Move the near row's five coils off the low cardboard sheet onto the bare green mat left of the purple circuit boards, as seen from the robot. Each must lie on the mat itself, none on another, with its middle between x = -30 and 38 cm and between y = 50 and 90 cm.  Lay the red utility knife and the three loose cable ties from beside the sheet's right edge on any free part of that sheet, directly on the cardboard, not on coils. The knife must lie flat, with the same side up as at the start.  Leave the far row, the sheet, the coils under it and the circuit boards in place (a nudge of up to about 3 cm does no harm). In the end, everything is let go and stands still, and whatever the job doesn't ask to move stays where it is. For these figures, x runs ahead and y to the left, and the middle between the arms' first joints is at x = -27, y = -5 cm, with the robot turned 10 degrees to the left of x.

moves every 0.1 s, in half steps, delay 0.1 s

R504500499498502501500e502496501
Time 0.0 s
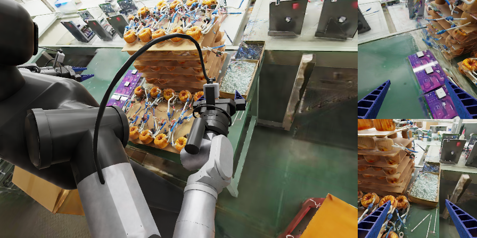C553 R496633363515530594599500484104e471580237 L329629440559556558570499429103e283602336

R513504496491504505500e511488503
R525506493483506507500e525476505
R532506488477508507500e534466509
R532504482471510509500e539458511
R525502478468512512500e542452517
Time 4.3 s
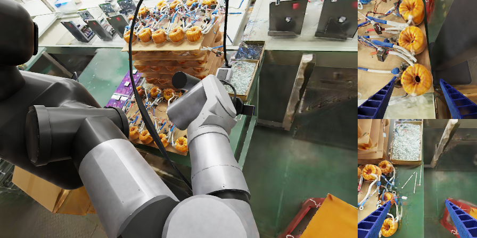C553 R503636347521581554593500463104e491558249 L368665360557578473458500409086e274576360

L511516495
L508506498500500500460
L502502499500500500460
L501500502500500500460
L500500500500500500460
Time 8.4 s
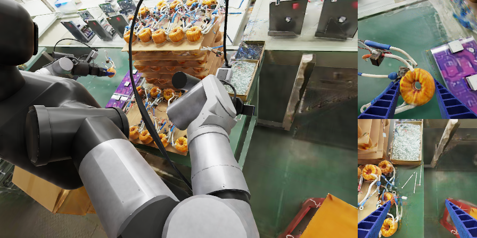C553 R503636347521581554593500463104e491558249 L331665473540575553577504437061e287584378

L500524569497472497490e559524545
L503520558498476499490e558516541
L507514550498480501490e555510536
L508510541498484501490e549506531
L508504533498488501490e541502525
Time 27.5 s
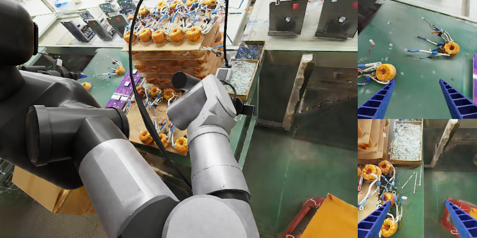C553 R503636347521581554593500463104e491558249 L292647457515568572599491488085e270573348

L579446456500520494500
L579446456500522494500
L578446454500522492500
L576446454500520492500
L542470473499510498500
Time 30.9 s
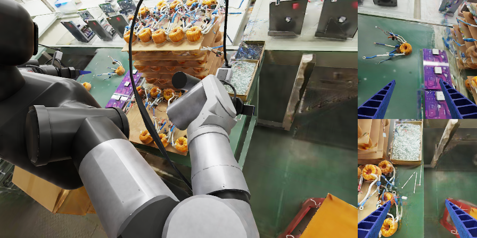C553 R503636347521581554593500463104e491558249 L322633442540565564591483461085e269567341

L599548454493528498500e509540522
L615548445493534498500e510544528
L628546433493540498500e514548533
L638540423495544497500e517548537
L645534411497550497500e523548541
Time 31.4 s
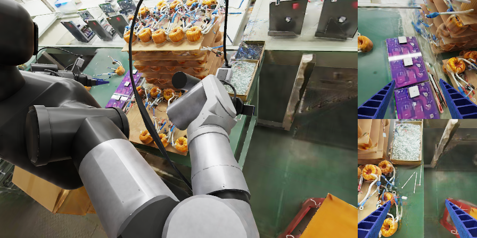C553 R503636347521581554593500463104e491558249 L349645428557568545575479437085e271577347

L647526398499554496500e526548546
L642518387503556497500e531544549
L632512377505558496500e534540552
L620506370506560498500e537536556
L605500369508562500500e540532557
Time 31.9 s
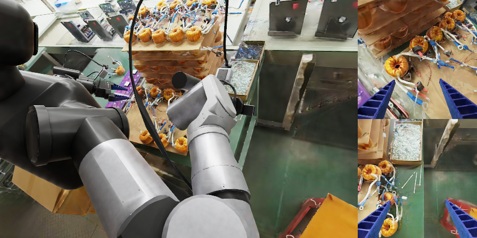C553 R503636347521581554593500463104e491558249 L385651400573567513535480409085e279588360

L588496369510562499500e542526556
L568496371512558498500e541518554
L547498378514556498500e540512549
L531498386512554498500e539508547
L518500401513548500500e538506543
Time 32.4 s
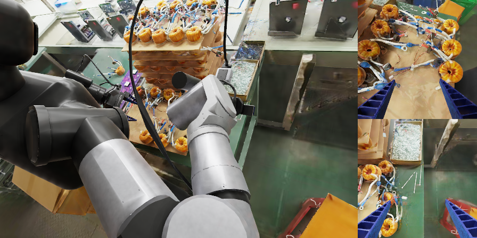C553 R503636347521581554593500463104e491558249 L403651364571567478478491403085e290593374

L508502414513544500500e534502538
L499502427511538501500e529498533
L495502447508530500500e523496527
L495502462506522500500e516498518
L497500476504512501500e511500509
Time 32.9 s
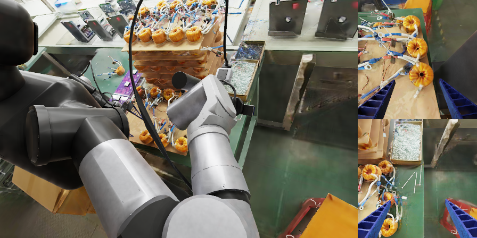C553 R503636347521581554593500463104e491558249 L403652349562570465451499413085e296593381

L499498490e503500503
hold
hold
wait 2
L507530496
L512558492
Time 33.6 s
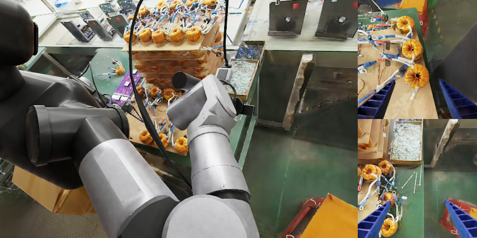C553 R503636347521581554593500463104e491558249 L404654347561571464448501415085e298595382

L511566488
L514552490
L519542486
L517526489
L510518491
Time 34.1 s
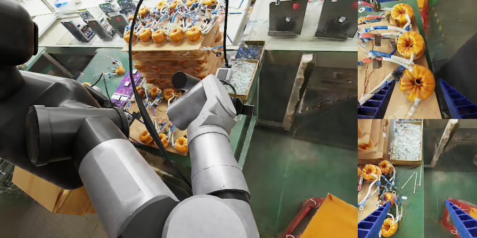C553 R503636347521581554593500463104e491558249 L408666344560571463448500415085e302602378

L505510496500500500460
L501504498498500501460
L501500498498500501460
L499500498500500500460
L499500498500500500460
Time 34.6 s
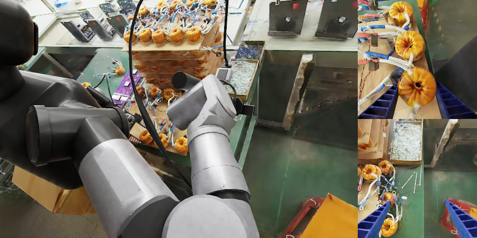C553 R503636347521581554593500463104e491558249 L408667344560571463448500415062e303603378

L499500498500500500460
L500460500
L498420501
L499404523498496492490
L488416543497490490490
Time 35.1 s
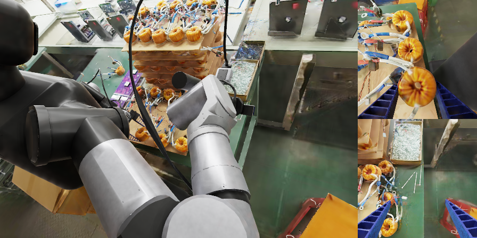C553 R503636347521581554593500463104e491558249 L407657344560571463448499414062e301600380

L486430567497482490490
L490434572494478487490
L495464545498486492490
L500490513
L503496497
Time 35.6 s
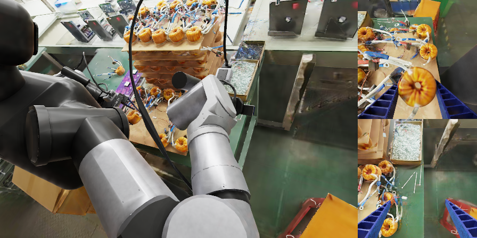C553 R503636347521581554593500463104e491558249 L404644357569566469460500409062e291585382

L502496499
L502496499
L504498499
L504498499
L502496499
hold
hold
L504496499
L504496499
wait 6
L489506520498494501490e488490493
L456520569494476508490e460462478
L410538633492454517490e437426463
L374538673497444520490e433398457
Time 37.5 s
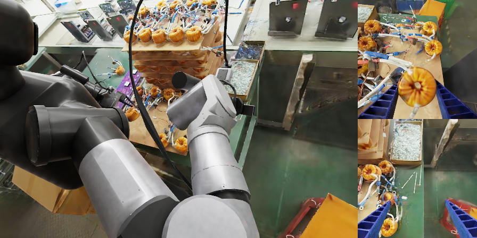C553 R503636347521581554593500463104e491558249 L398645366570566475471495405062e287580380

L357528680506446519490e447386462
L369512656510456518490e469398474
L411502602508472512490e488432487
L463500542504488507490e497472497
L490502507
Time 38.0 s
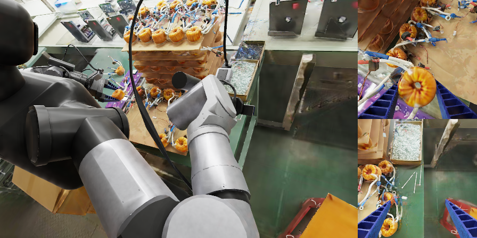C553 R503636347521581554593500463104e491558249 L371649401566575503508497400062e277559373

hold
hold
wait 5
L497502518501496498490e499508496
L492506563505480496490e495528489
L475510620508460493490e492554479
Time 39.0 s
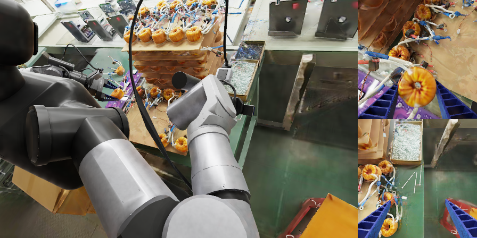C553 R503636347521581554593500463104e491558249 L370650407565575509514499401062e277562371

L441514666512440490490e489572464
L384522693512420490490e488584447
L316534688508406491490e492590429
L246548655504396493490e498586415
L192564594500390494490e501576406
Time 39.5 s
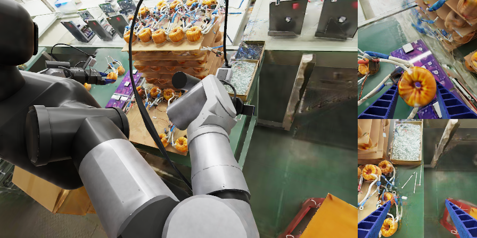C553 R503636347521581554593500463104e491558249 L333656452545568558578502437062e275580357

L173574522495394497490e507562406
L194572462493406498490e512548413
L259558432494426500490e511532432
L354534443496456501490e508516458
L445510477498484501490e504506484
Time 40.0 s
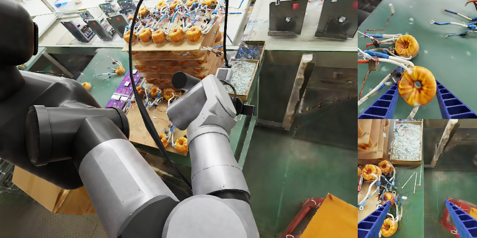C553 R503636347521581554593500463104e491558249 L270672447498571571600500503062e277592339

L489498499
hold
hold
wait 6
L500516500
L500532500
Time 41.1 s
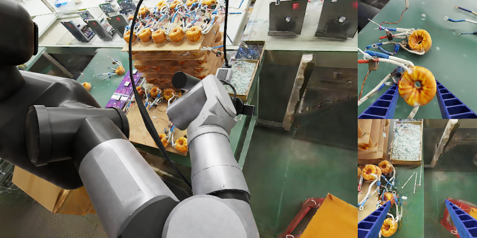C553 R503636347521581554593500463104e491558249 L265673445495571570600500507062e277593338

L503534497
L503524497
L502514501
L502512499
L502506499500500500524
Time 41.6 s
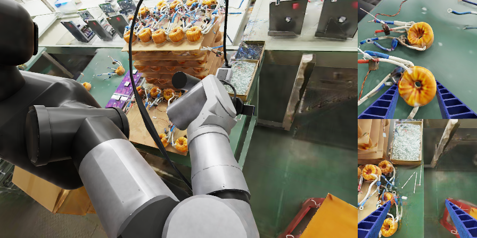C553 R503636347521581554593500463104e491558249 L265678445495571570600500507062e279596340

L504504499500500500524
L504502499499500498520
L503506495
L501506496
L500506494
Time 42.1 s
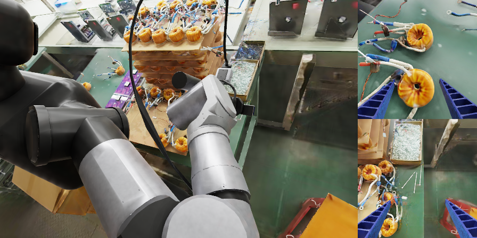C553 R503636347521581554593500463104e491558249 L265678446495570571600500507084e279595339

L501504496
L508464477
L514426456499502502500
L541418463498510507500
L570430475495516510500
L588436486495518512500
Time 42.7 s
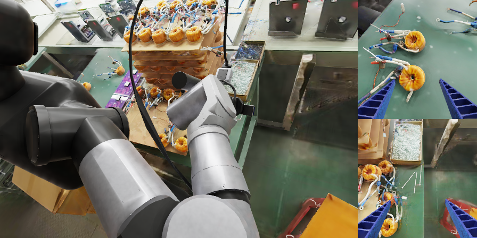C553 R503636347521581554593500463104e491558249 L271664441495571570600503503084e276590331

L591440490494520514500
L594442493496520514500
L590440494496520514500
L592442493498522513500
L593438497500522515500
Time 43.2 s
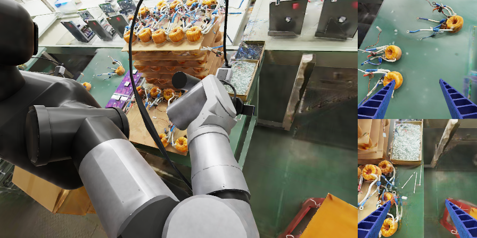C553 R503636347521581554593500463104e491558249 L294648439498573568598516486084e274587332

L594442495501522516500
L594440495501522516500
L557468496498512509500
L520492498
L500508494
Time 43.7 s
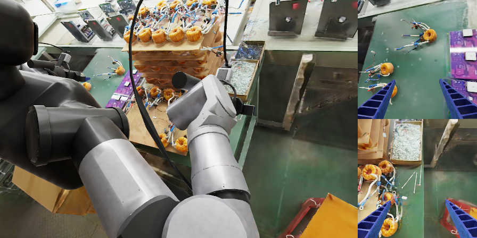C553 R503636347521581554593500463104e491558249 L312635439500573569592527472084e273584342

L499506496
L499506496
L499506496
L499506496
L499506496
L499504496
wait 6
L506502498499502498500e501502498
L524508497499506496500e503508503
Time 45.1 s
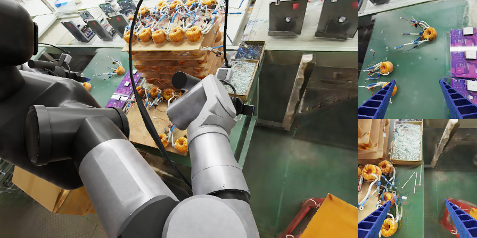C553 R503636347521581554593500463104e491558249 L312635439500573568592527471084e273584342

L547516496498510492500e507514510
L576522496497516488500e510522520
L598526494496520487500e515528529
L619528487495524485500e520532534
L638526480495530483500e524536539
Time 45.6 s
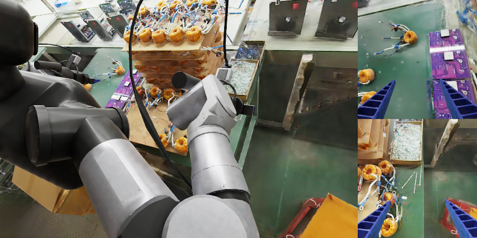C553 R503636347521581554593500463104e491558249 L333642436517575564589517457084e276590347

L655522468494534481500e530536543
L668516456494538481500e534536550
L677510443494544481500e539536553
L679504430496546480500e544532556
L677498414497548482500e547528559
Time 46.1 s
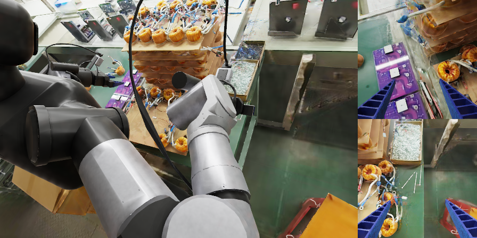C553 R503636347521581554593500463104e491558249 L371646425547573550572502430084e284597358

L670494397497552484500e552522564
L658488384498554486500e554516563
L641488370498556488500e559512564
L622488363502556491500e560506561
L598492360502554493500e560500561
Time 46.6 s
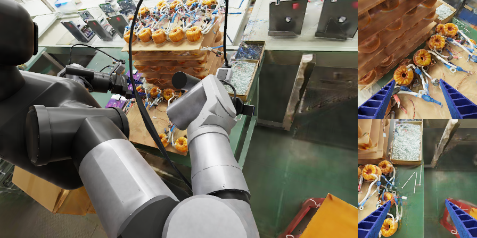C553 R503636347521581554593500463104e491558249 L411645396572566519531493405084e297602374

L577496358503554495500e559492558
L553502363504552499500e558488554
L533508371504548501500e557484550
L513512383507546502500e551480545
L498518396507542504500e547478540
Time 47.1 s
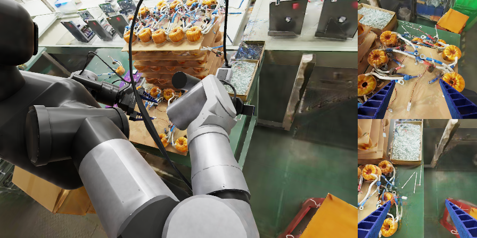C553 R503636347521581554593500463104e491558249 L426645361575565486485496401084e312600387

L488520412506536505500e544478535
L483520428506532507500e538478530
L481520443508528506500e534480523
L481518458506522505500e527484519
L483512472503516503500e517486514
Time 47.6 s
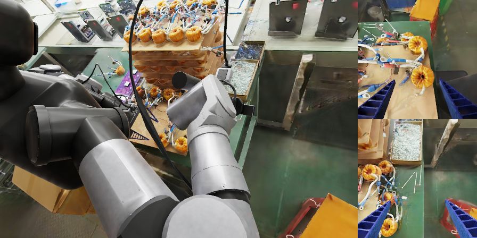C553 R503636347521581554593500463104e491558249 L422651341565570469457499410084e321595395

L489506484502508501500e511490507
L498502494e505496503
hold
hold
hold
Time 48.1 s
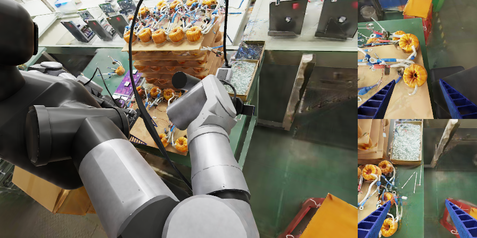C553 R503636347521581554593500463104e491558249 L421652338562571466453500412084e323594396

hold
L508528500
L516558497
L513568494499498502500
L517552493
L520540490
L516526491
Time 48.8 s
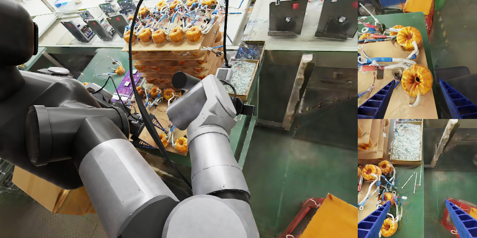C553 R503636347521581554593500463104e491558249 L425664337563571467453500412085e326600393

L508518493
L505510496500498500460
L499504496500498500460
L497502497498500501460
L498502499498500501460
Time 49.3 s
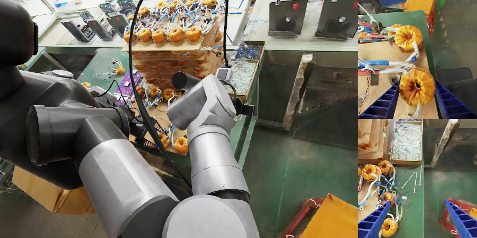C553 R503636347521581554593500463104e491558249 L427667336563571468454501411061e328603391

L498500499498500501460
L498500499500500500460
L498468499
L498434499
L497416511499498496490
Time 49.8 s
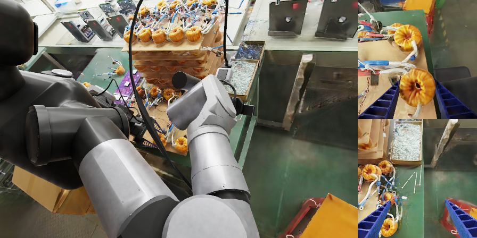C553 R503636347521581554593500463104e491558249 L426663336562572468454500411061e327601392

L487420520501496496490
L478434540502490493490
L477440549503486489490
L484468532502490493490
L497486503
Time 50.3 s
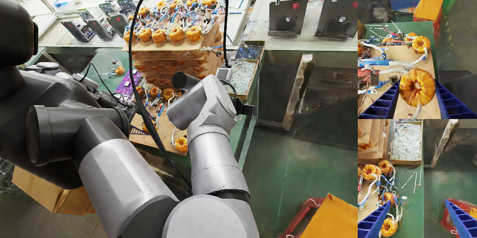C553 R503636347521581554593500463104e491558249 L421647345568569474461504408061e320592396

L503494495
L501496498
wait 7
L499500511498496501490e491500497
L488502537494486502490e464494490
L470506574490474503490e429486477
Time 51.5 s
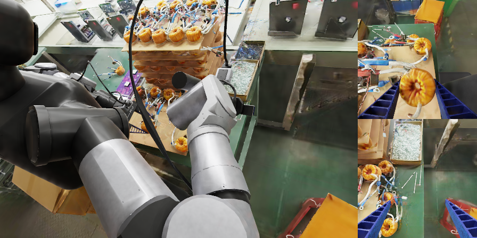C553 R503636347521581554593500463104e491558249 L421646347569568475464502407061e315591394

L448512607488464503490e399472463
L424514629489458505490e386454453
L399514638494458508490e388434446
L383508639498458509490e397416443
L377502626503464512490e418406447
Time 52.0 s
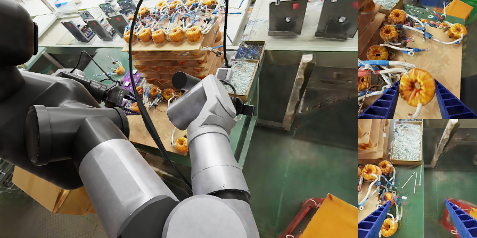C553 R503636347521581554593500463104e491558249 L403648376572569493496494400061e291580385

L382494608508472512490e441402457
L402488583507480510490e464410469
L428488559507486508490e482428480
L458492535506492505490e493458490
L485498513e497484497
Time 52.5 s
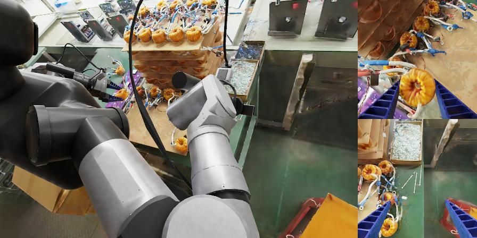C553 R503636347521581554593500463104e491558249 L379646399566575511516501401061e279559376

L497500503
L498500501
hold
hold
hold
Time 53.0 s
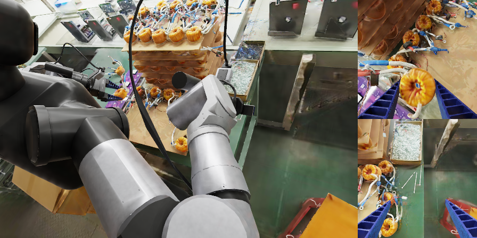C553 R503636347521581554593500463104e491558249 L377645399565575512516501401061e279557375

L496504516501496502490e501506502
L489512553502484499490e500518500
L476520603504468499490e499534496
L455528643506452498490e498550492
L427536670507440496490e498560486
L394546678505430496490e499566482
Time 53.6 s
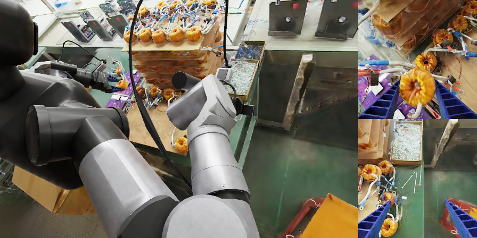C553 R503636347521581554593500463104e491558249 L371650423561573531543503410061e278565374

L361552671503422497490e502568479
L334556650503420495490e503568474
L316562617501422496490e505564469
L315566580497428497490e508558471
L333560548498438499490e507548473
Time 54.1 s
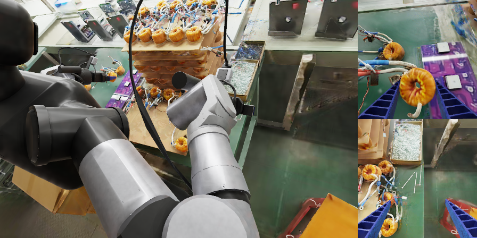C553 R503636347521581554593500463104e491558249 L332664460530570565591501458061e279581368

L365548523498452499490e506534477
L416530506498472501490e504520486
L465510502500488500490e501508496
L492502502
hold
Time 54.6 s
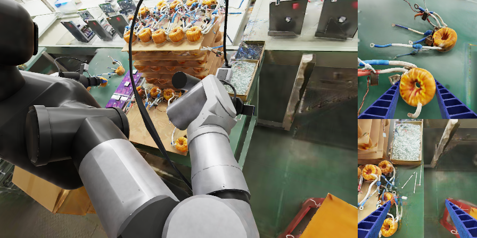C553 R503636347521581554593500463104e491558249 L309672465510571570599500486061e280588364

hold
hold
hold
L501514502
L501528502
L500530500
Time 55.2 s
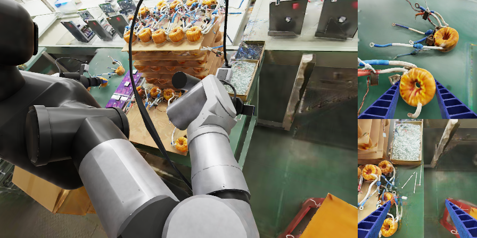C553 R503636347521581554593500463104e491558249 L309674465510571570599500486061e281589364

L498522501
L501512502
L500508500
L501504502500500500525
L501500502500500500525
